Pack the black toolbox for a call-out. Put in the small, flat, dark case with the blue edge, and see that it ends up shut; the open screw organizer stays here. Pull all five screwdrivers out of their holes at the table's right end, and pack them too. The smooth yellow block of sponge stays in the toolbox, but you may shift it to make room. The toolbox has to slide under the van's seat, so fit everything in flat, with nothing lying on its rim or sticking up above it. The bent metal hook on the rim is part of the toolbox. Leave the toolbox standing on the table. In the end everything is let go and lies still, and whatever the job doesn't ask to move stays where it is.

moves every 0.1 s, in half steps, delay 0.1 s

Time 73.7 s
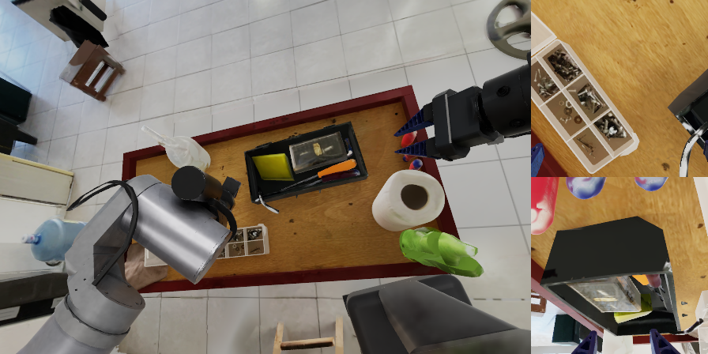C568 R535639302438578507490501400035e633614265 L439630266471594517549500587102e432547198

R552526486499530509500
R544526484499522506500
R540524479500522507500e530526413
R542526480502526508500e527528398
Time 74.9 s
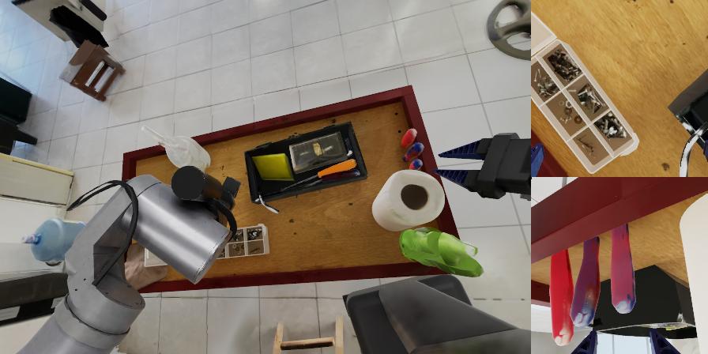C568 R554651294438571532453499412035e647621226 L439630266471594517549500587102e432547198

R507504492501506503500
R507506492499506502500
R506504494498506503500
R502502497
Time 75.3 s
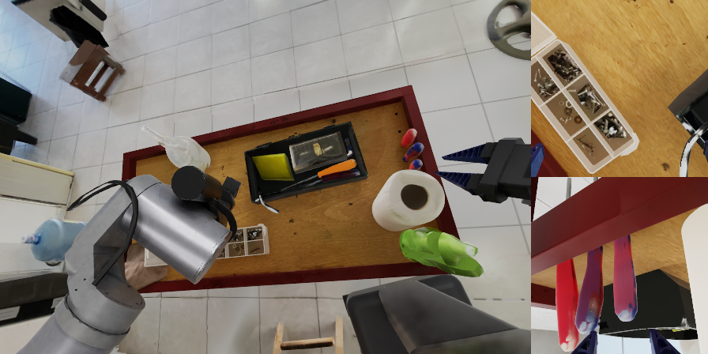C568 R556652293438571534450498413035e647621222 L439630266471594517549500587102e432547198

R501500498
hold
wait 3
R479520508502500501493
R459540518502500501493
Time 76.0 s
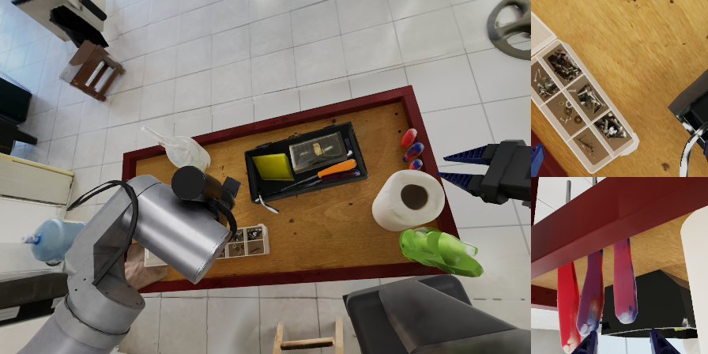C568 R555654294438570535449498414033e645622221 L439630266471594517549500587102e432547198

R448550518
R462536513
R477524507
R484518507
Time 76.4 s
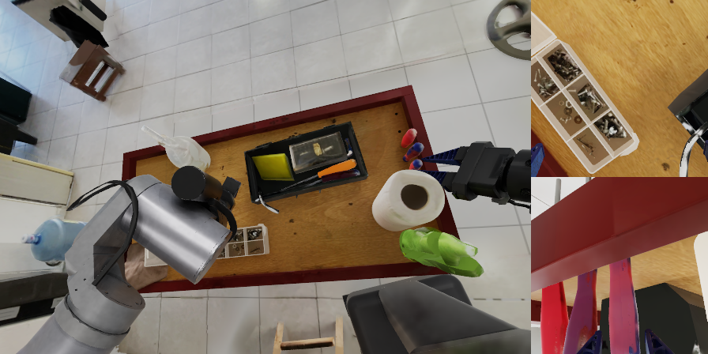C568 R548661297437570535449498414029e639626223 L439630266471594517549500587102e432547198

R484516507e477512503
R488508505500500500471e484510500
R495504501498502499471
R498502499498500499484
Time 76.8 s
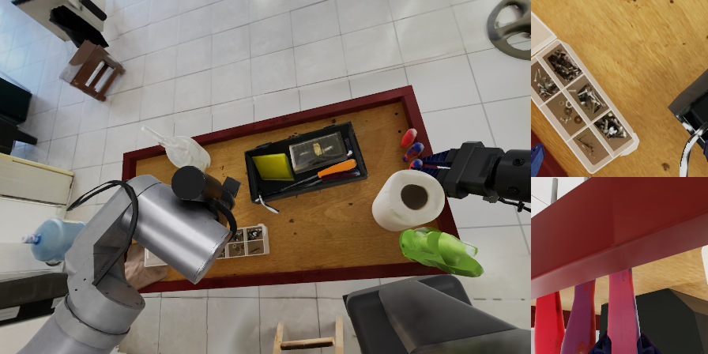C568 R546663298438570535449498414017e637628223 L439630266471594517549500587102e432547198

R499502497500500500484
R499502497500500500484
R499454497
R499404497
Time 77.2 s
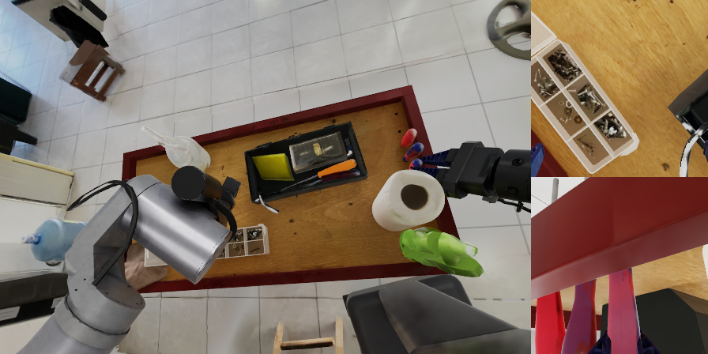C568 R546661297439571534448497415018e636628226 L439630266471594517549500587102e432547198

R495372504
R497372505
R497372505e470498587
R500374504e467486608
